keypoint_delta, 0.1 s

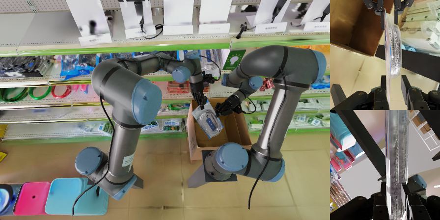R 298 984 472, -79 19 -58, 40 -56 -73, 22. L 195 892 485, 25 83 -49, 38 -55 -74, 23. Camera 953, -2 89 46, 100 2 0

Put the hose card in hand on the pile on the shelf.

R500501499506490489493509513 L501499500491513517509488483
